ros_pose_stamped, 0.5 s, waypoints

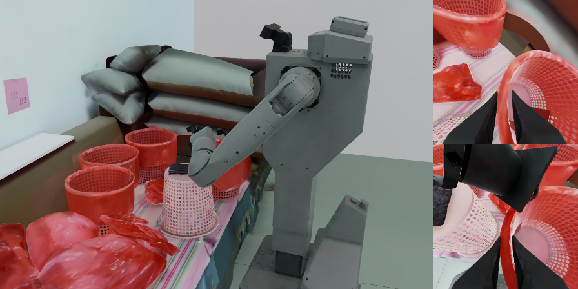R 423 -103 284, 77 16 -61, 18 -98 -2, 21. L 552 -141 279, 44 -61 -66, -64 -73 24, 26. Camera -275 1617 1016, 35 -87 -34, -93 -38 0
right_pose: {position: {x: 0.4231, y: -0.1034, z: 0.2836}, orientation: {x: -0.895, y: -0.078, z: -0.437, w: 0.050}}
right_gripper: {position: 0.0208}
left_pose: {position: {x: 0.5519, y: -0.1410, z: 0.2785}, orientation: {x: 0.868, y: -0.275, z: 0.333, w: 0.246}}
left_gripper: {position: 0.0256}

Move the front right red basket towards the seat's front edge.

right_pose: {position: {x: 0.4232, y: -0.1066, z: 0.2767}, orientation: {x: -0.897, y: -0.078, z: -0.433, w: 0.049}}
right_gripper: {position: 0.0000}
left_pose: {position: {x: 0.5539, y: -0.1416, z: 0.2755}, orientation: {x: 0.868, y: -0.276, z: 0.337, w: 0.239}}
left_gripper: {position: 0.0000}
